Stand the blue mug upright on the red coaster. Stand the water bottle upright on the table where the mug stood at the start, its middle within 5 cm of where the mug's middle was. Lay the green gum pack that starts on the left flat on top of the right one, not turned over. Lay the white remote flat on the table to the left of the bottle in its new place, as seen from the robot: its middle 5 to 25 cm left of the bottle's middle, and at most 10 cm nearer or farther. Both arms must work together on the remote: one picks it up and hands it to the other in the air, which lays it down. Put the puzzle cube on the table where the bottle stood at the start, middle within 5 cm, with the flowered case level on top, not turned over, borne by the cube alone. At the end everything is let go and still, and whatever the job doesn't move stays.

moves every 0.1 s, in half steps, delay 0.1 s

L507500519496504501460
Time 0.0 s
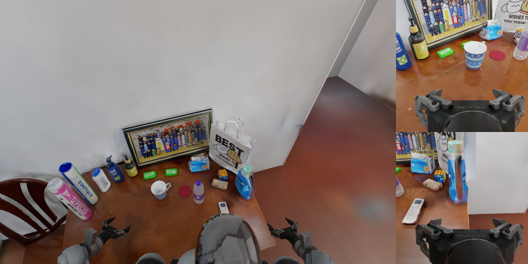C547 R597781357477557579596502527102e592741211 L397781356532559574592499461102e420749226

L515500538494506501460
L522498560492508503460
L525502564488510502472e418474549
L519500549492508503484e430470535
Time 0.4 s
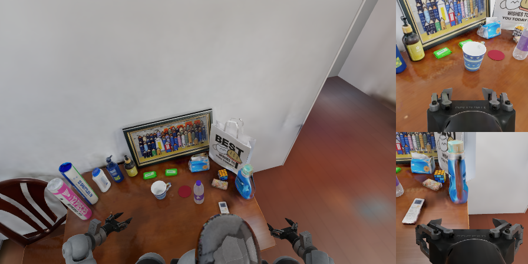C547 R597781357477557579596502527102e592741211 L401781364534564569590497457057e412749233

L518504545490508503493
L523506554488510502500
L523498564490510503500
L523502562490508503500
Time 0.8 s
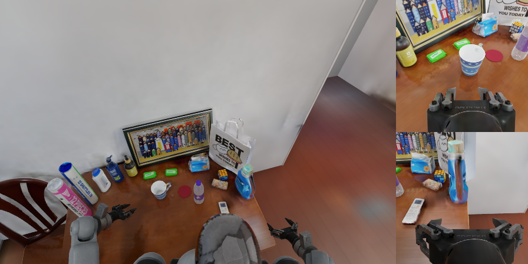C547 R597781357477557579596502527102e592741211 L406780376538569562587496451047e397742244

L520512559485510504500
L518512555485510504500
L514510557485510504500e436408594
L520506561487510504500
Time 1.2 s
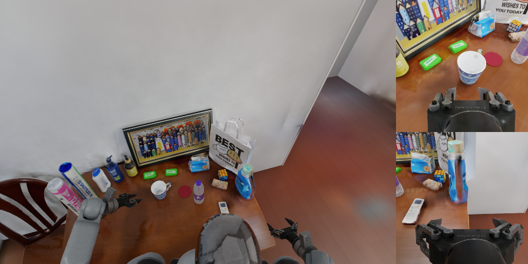C547 R597781357477557579596502527102e592741211 L411780389541574553584493446047e379721259

L515506563489508505500
L516508561487508504500e466338626
L513508563487510506500e499226680
L500512557488508510500
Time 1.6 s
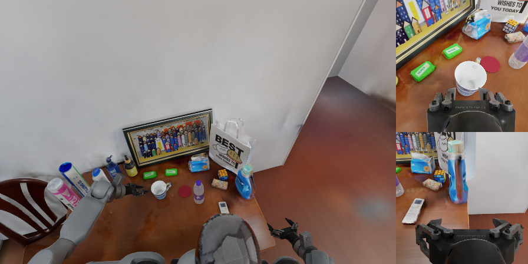C547 R597781357477557579596502527102e592741211 L418780402545578544579488440047e372697283

L492522527491504509500e531404597
L499520522492504503500
L504512529494504501500
L507506535495504503500
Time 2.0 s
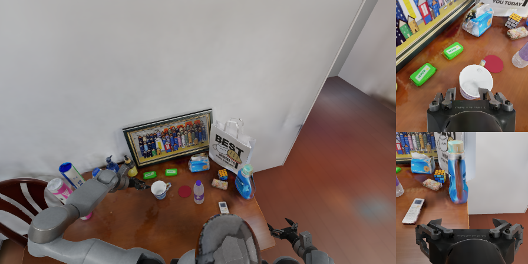C547 R597781357477557579596502527102e592741211 L420782410544582536577487437047e377671306

L505508525496502501500
L503504519496502501500
L500508512
L503510510
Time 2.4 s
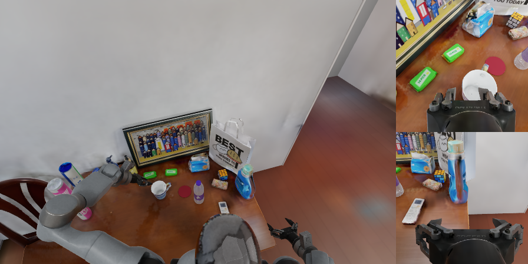C547 R597781357477557579596502527102e592741211 L421783414543584534576486436047e381668314

L503512507
L501510508
L501508508500502500500
L501508506
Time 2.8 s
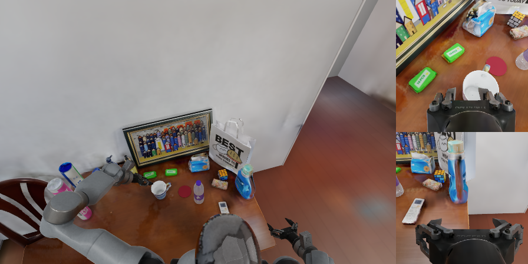C547 R597781357477557579596502527102e592741211 L422786415544584533575486436047e382669317

L501506506
L501504504
hold
hold
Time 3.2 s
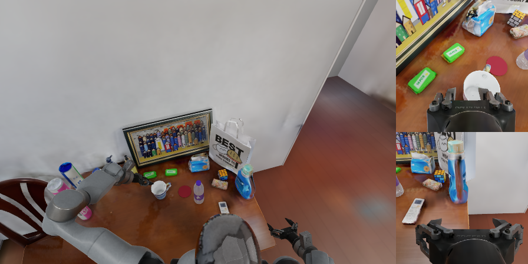C547 R597781357477557579596502527102e592741211 L422787415544584533575486436047e383669319

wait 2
L503514505
L507528507
L509544507
L508552511
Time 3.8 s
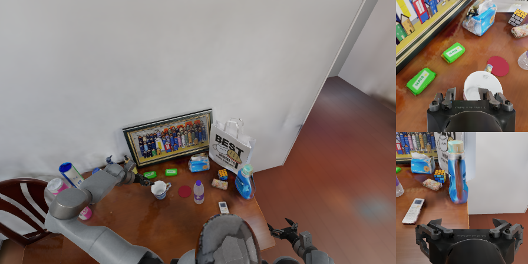C547 R597781357477557579596502527102e592741211 L423790417544584533575486436047e384670322

L509550509
L507544507
L505530505
L504522503
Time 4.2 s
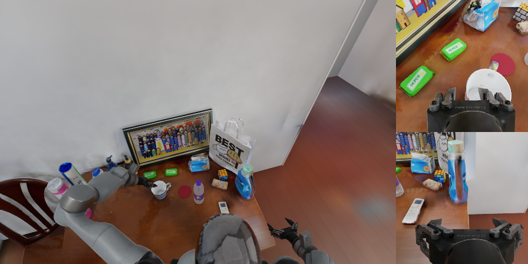C547 R597781357477557579596502527102e592741211 L425800418544584533575486436047e387674327

L501510504500500500460
L500504502500500500460
L498500502500500500464
L500500500500500500483
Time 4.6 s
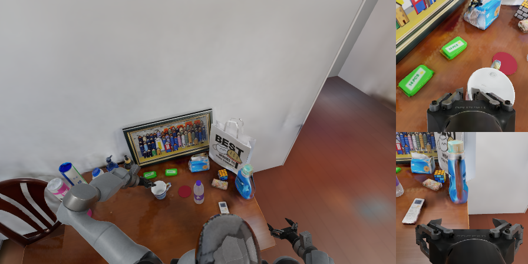C547 R597781357477557579596502527102e592741211 L426802419544584533575486436011e388675329

L500500498500500500495
L500500498500500500495
L500500498500500500495
L500492498
L500482498
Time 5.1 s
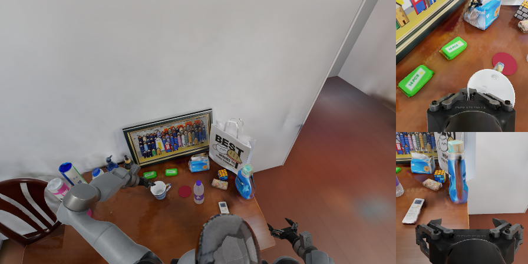C547 R597781357477557579596502527102e592741211 L425802418543584533575486436005e387674328

L500460502
L503444505
L505462505
L506486501e492502489
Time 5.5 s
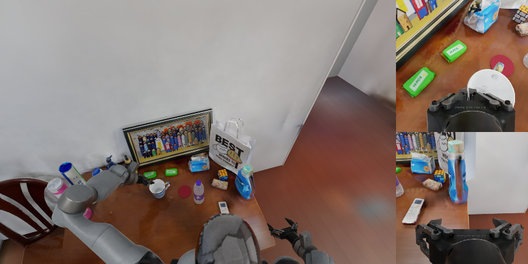C547 R597781357477557579596502527102e592741211 L425795419543584533576486436005e386672326

L503498496e493506493
L504496501
L506496501
L506496501
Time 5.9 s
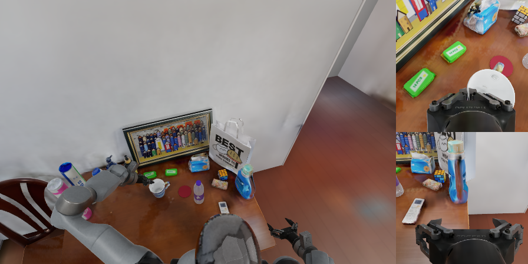C547 R597781357477557579596502527102e592741211 L425794419543584533575486436005e385672325

L504496503
L504496503
L502496502
hold
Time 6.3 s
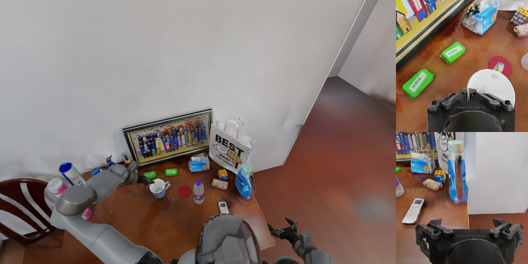C547 R597781357477557579596502527102e592741211 L425794419544584533575486436005e385672325

hold
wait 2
L518490503500498500495
L536482505500496500495
L561484509500494500495
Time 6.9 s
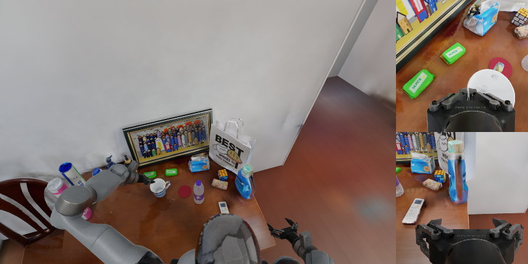C547 R597781357477557579596502527102e592741211 L427793419543584533576486437005e386672325

L574492508500492500495
L572498504500494500495
L568502502498494500495
L570506502498494500495
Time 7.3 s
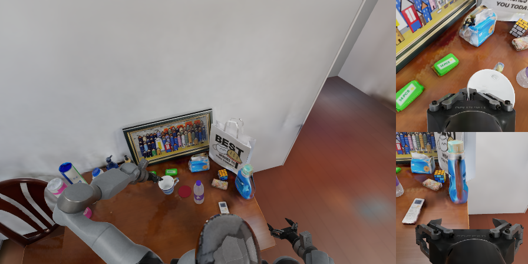C547 R597781357477557579596502527102e592741211 L440790422541584536580487442005e388670327

L576506505500494500495
L550506501
L549512499498496500495
L556518506500490500495
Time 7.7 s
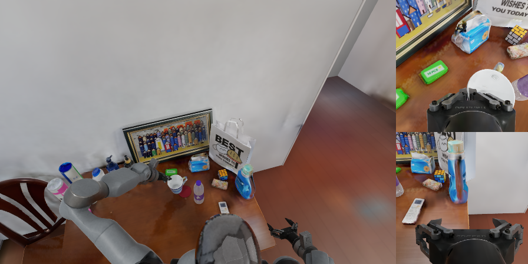C547 R597781357477557579596502527102e592741211 L453791424538584539583487447005e392670333

L558516502
L540526500498498500495
L528538504500494502495
L518536503
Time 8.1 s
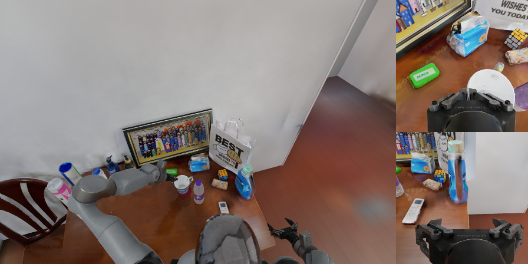C547 R597781357477557579596502527102e592741211 L462795424537584540585486449005e395672337

L506530499
L498522500
L495514503
L497506504500500500527
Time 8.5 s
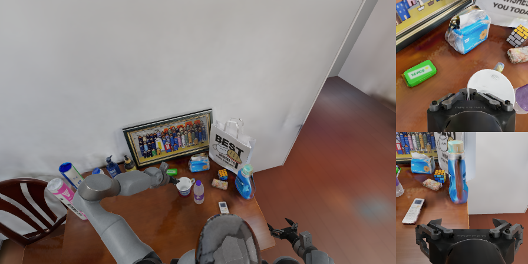C547 R597781357477557579596502527102e592741211 L464800424537584540586486450005e397674340

L498502502500500500527
L498502500500500500522
L496504499500500500507
L496504499
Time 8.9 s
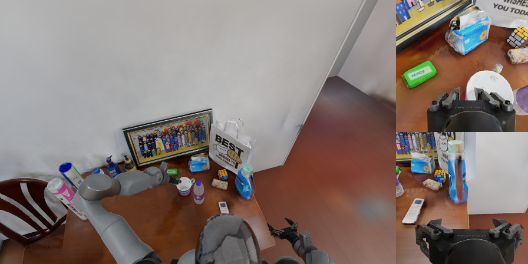C547 R597781357477557579596502527102e592741211 L464800425537584540585486450031e397674340

L494506499
L496506497
L495492495
L493478495
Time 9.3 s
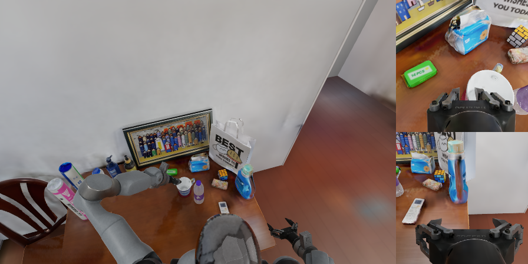C547 R597781357477557579596502527102e592741211 L464800424537584540586486450031e397674340

L493460491
L493452489
L493454489
L493458489
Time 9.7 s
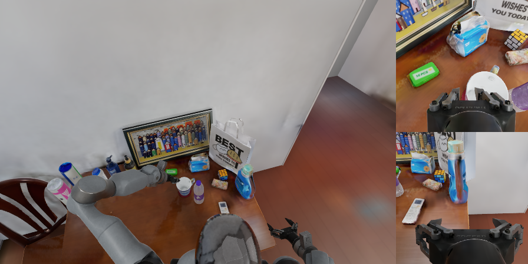C547 R597781357477557579596502527102e592741211 L462793423537584540586486450031e394671336

L497476492
L500492498
hold
hold
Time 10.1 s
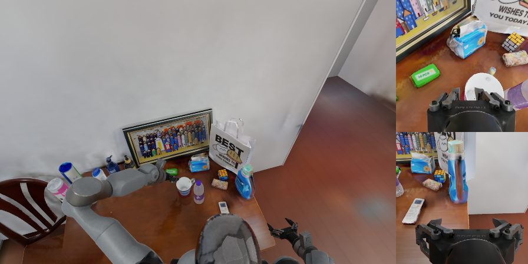C547 R597781357477557579596502527102e592741211 L461789422537584540586486450031e392669332

hold
L509492481504506499510
L517482466508510497510
L529472450513514496521
L536466443515516494516
L529478454511512495511
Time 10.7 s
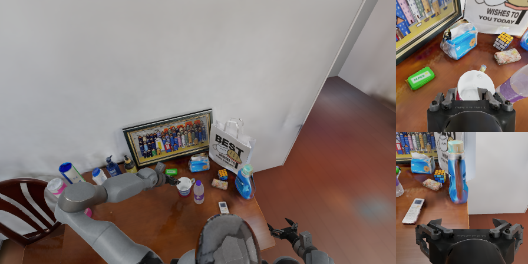C547 R597781357477557579596502527102e592741211 L464785416541580543581489443048e388669326

L529478454511512495521
L532470448515514494519
L534470444513514494514
L538470443513516494521
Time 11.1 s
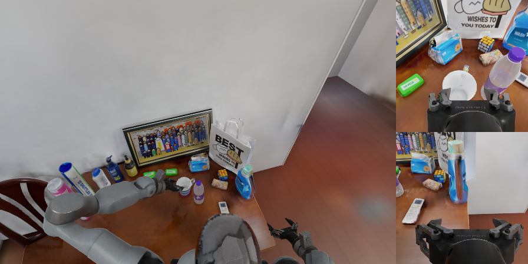C547 R597781357477557579596502527102e592741211 L469780406548575547575493435070e382671317

L540468447515516494518
L538474447513514494513
L538480457511512493512e483524465
L533488468509510495509e489520480
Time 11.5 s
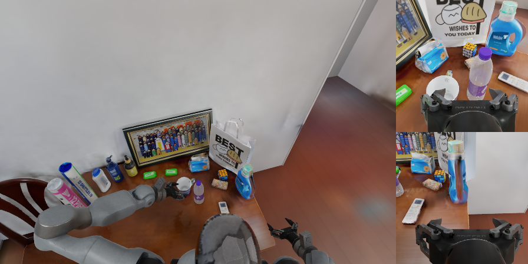C547 R597781357477557579596502527102e592741211 L476775396555568548568497427090e377674308

L528492476508508497507
L523494481507506497500
L518496484
L513502496
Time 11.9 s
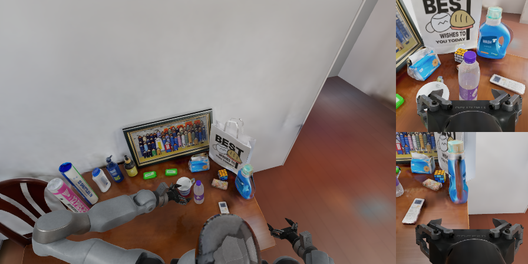C547 R597781357477557579596502527102e592741211 L481773392559564549564500423097e376676306

L512506502
L509508505
L507506507
L507506507
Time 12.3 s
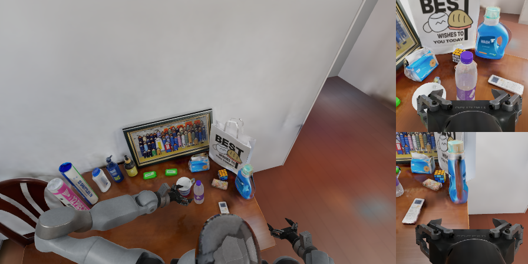C547 R597781357477557579596502527102e592741211 L483774392559564549564500423097e377675309

L507506507
L505506507
L503502505
hold
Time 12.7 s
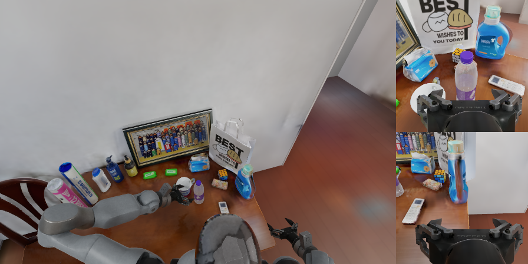C547 R597781357477557579596502527102e592741211 L484775393559564549564500423097e378675312

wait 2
L512510512
L523522520
L532536529
L540546534
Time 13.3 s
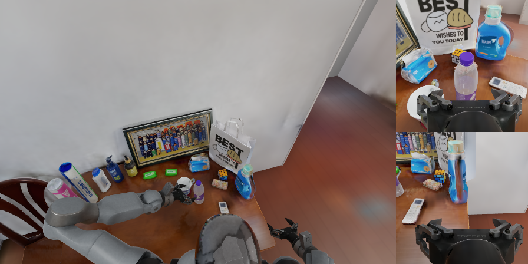C547 R597781357477557579596502527102e592741211 L489779396560564549564499423097e383674320

L527534526
L523530523
L526532528
L522524519
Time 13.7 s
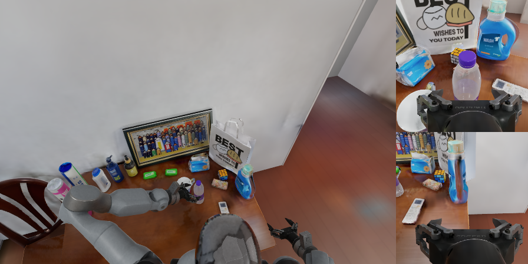C547 R597781357477557579596502527102e592741211 L494786400559564549564499423097e389675331

L510516516
L512514516
L509510509500500500460
L501504504500500500460
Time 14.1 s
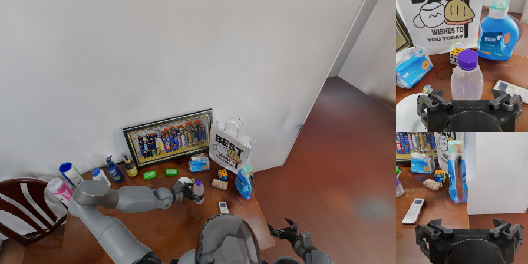C547 R597781357477557579596502527102e592741211 L497789403559564548564499423093e393677336

L500500502500500500461
L500500502500500500480
L500500500500500500489
L500500500500500500489
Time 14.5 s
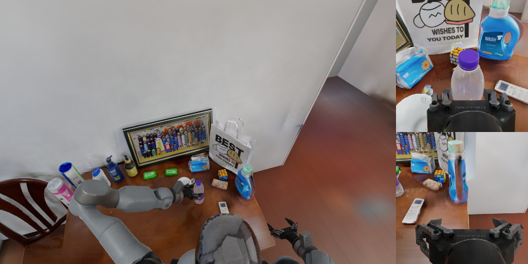C547 R597781357477557579596502527102e592741211 L497789404559564549564500423061e393677337

L500500500500500500489
L500490500
L500482500
L502460500
L504444501
L506458501
